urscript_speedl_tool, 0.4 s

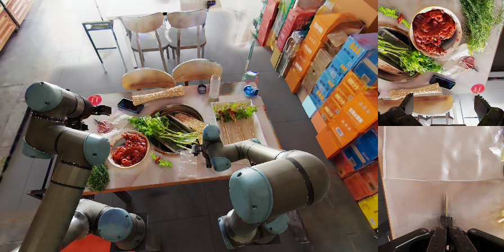R 79 1054 471, 0 100 0, 3 0 100, 2. L -384 640 504, -3 87 50, -100 -1 -4, 88. Camera 1067, -2 83 56, 100 3 0

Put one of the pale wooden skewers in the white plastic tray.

speedl(in_tool([-0.001, -0.008, -0.042, 0.00, 0.00, 0.00]), a=5) # right
rq_move(255) # right
speedl(in_tool([0.000, 0.000, 0.000, 0.00, 0.00, 0.00]), a=5) # left
rq_move(0) # left
